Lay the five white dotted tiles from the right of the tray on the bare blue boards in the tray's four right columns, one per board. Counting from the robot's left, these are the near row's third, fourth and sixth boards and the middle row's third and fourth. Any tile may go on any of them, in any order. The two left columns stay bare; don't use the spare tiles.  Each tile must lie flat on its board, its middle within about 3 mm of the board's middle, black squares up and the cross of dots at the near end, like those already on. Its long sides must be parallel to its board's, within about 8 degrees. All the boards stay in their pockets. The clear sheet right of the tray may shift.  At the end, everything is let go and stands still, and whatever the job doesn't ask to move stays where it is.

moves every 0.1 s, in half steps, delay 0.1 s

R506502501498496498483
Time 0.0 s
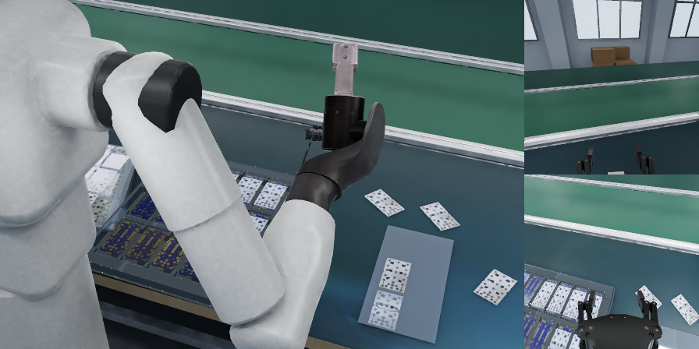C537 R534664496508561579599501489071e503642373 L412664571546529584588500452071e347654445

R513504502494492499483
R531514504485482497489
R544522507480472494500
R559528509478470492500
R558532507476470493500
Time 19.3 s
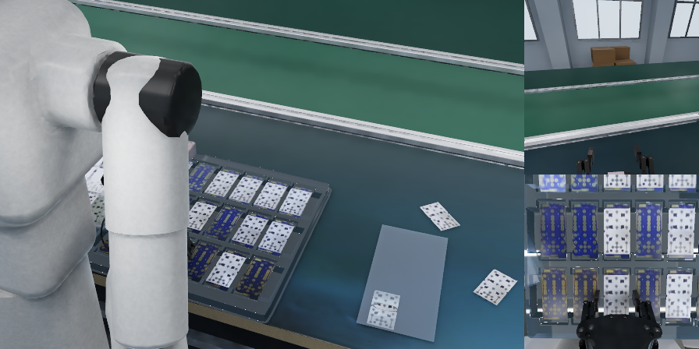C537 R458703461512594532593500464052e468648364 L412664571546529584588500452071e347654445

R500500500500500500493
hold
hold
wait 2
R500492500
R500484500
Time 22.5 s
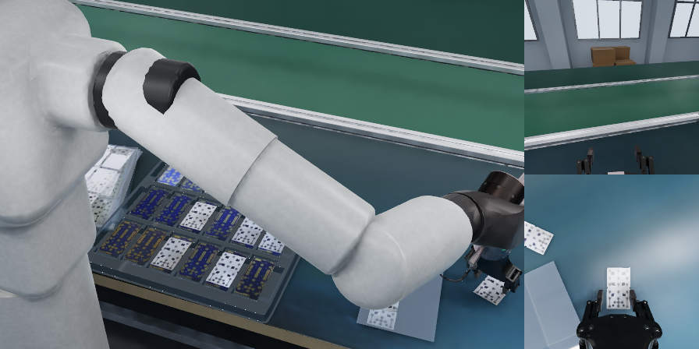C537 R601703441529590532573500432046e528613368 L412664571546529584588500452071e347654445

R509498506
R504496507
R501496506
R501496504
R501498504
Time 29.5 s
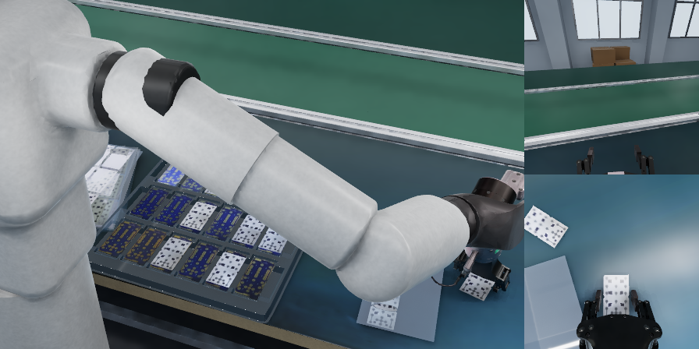C537 R596706445526590535581500441048e529613370 L412664571546529584588500452071e347654445

R498502500500500500491
hold
hold
hold
R496500501500500502507
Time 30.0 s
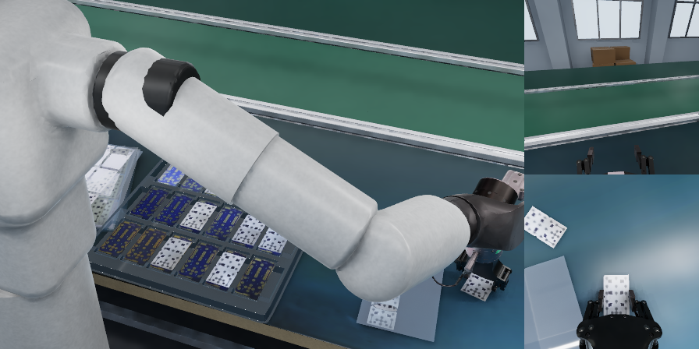C537 R596706445526590535580500441042e529612369 L412664571546529584588500452071e347654445

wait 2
R490486502
R484472503
R448462516500496498500
R410462528499492496500
R381474536500490500500
R374484535500490500500
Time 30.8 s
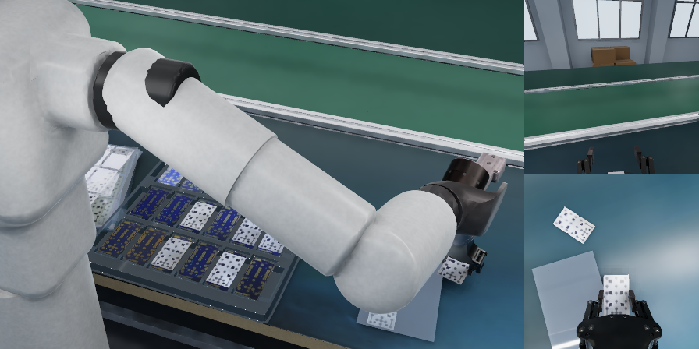C537 R579699451525590536582500443042e526612363 L412664571546529584588500452071e347654445

R373486540500490500500
R372488542500490502500
R372490544502490502500e468546494
R373492546502492500500e470548502
R371494548502492500500
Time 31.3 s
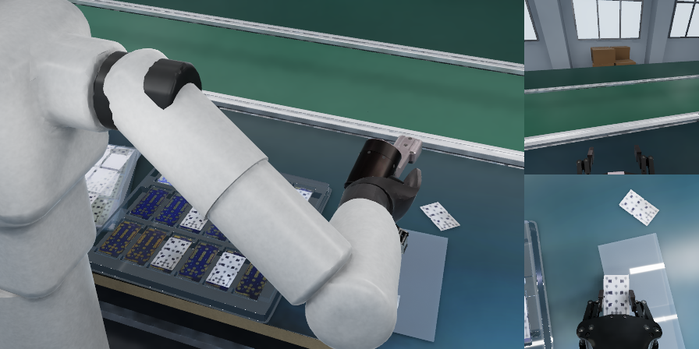C537 R548697460523590537586499449042e518621360 L412664571546529584588500452071e347654445

R371494550502490502500
R373494548502490502500
R373494550504490501500
R371496550504490501500
R373498548502490500500e469552547
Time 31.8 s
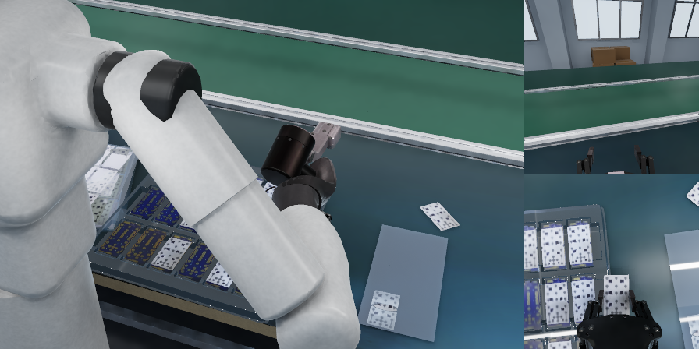C537 R516697470520590539590499456042e510634366 L412664571546529584588500452071e347654445

R371498548502490502500e464552554
R371498548502490502500
R386502543502492502500
R398506541502494502500
R438512525
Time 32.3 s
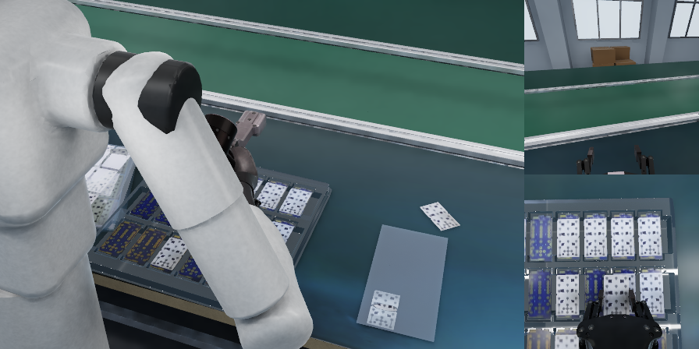C537 R486698480516590541593500463043e500646377 L412664571546529584588500452071e347654445

R462514516500498500500
R491510506
R501504504
R507500503
R506500501
